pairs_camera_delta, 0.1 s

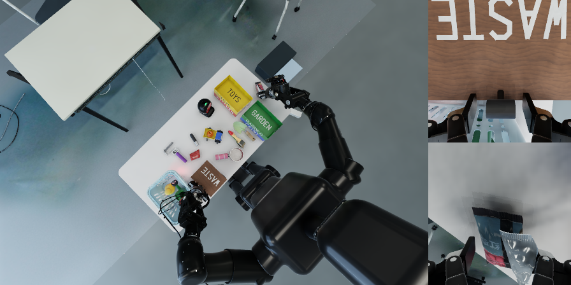R 344 -355 1050, -14 -31 94, -95 32 -3, 63. L -85 278 918, 6 3 100, 72 69 -6, 56. Camera 1047, 0 -10 -100

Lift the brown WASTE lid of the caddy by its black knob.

R: position x=+0 y=+1 z=+2 grip=-1 | L: position x=+1 y=+1 z=+4 rotation rx=-0.1 ry=+0.2 rz=+0.0 grip=-1
